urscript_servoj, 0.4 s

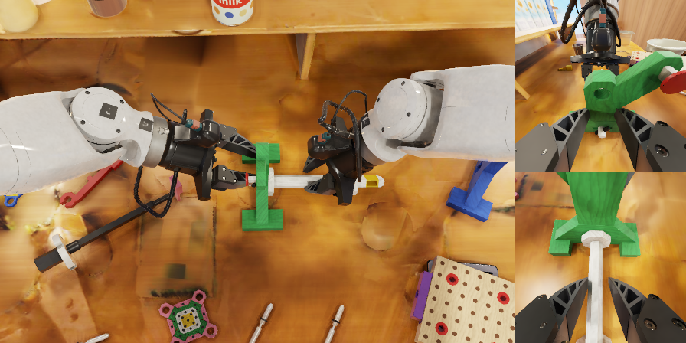R joints 16 -61 -58 -92 71 4 25, 423 -73 30, 5 48 -87, 100 -1 5, 31. L joints -6 -50 47 -84 -75 -21 -39, 421 31 91, -1 -86 -52, -100 2 -1, 44. Camera 94 39 784, 42 -1 -91, -4 -100 0
servoj([0.2836, -1.0584, -1.0088, -1.5975, 1.2416, 0.0686, 0.4412]) # right
rq_move(166) # right
servoj([-0.1002, -0.8686, 0.8149, -1.4629, -1.3044, -0.3597, -0.6804]) # left
rq_move(131) # left

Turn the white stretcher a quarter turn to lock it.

servoj([0.3280, -0.9909, -1.0674, -1.8537, 1.0828, 0.0964, 0.0245]) # right
rq_move(163) # right
rq_move(255) # left
